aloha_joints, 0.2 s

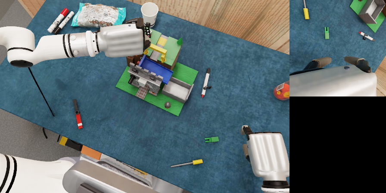R joints 31 -76 -36 -94 -83 111 -26, 292 -302 186, 32 19 -93, 79 48 37, 29, tips -4 72 125, -2 124 132, -9 86 77, -27 86 72, -46 90 69. L joints -47 -64 -16 -99 109 51 59, 442 103 283, 81 -3 -58, 10 -98 19, 10, tips -2 78 132, 0 114 138, 10 86 85, 28 87 81, 46 93 78. Camera 132 -46 767, 28 11 -95, 39 -92 0
[-0.826, -1.108, -0.273, -1.724, 1.900, 0.891, 1.035, 0.10, -0.002, 0.078, 0.132, 0.000, 0.114, 0.138, 0.010, 0.086, 0.085, 0.028, 0.087, 0.081, 0.046, 0.093, 0.078, 0.536, -1.320, -0.633, -1.640, -1.449, 1.938, -0.452, 0.30, -0.004, 0.072, 0.125, -0.002, 0.124, 0.132, -0.009, 0.086, 0.077, -0.027, 0.086, 0.072, -0.046, 0.090, 0.069]

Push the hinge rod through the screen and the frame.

[-0.869, -1.212, -0.245, -1.723, 1.932, 0.784, 1.222, 0.00, -0.002, 0.078, 0.132, 0.000, 0.114, 0.138, 0.010, 0.086, 0.085, 0.028, 0.087, 0.081, 0.046, 0.093, 0.078, 0.536, -1.320, -0.633, -1.640, -1.449, 1.938, -0.452, 0.37, -0.004, 0.072, 0.125, -0.002, 0.123, 0.132, -0.009, 0.086, 0.077, -0.027, 0.086, 0.072, -0.046, 0.090, 0.069]
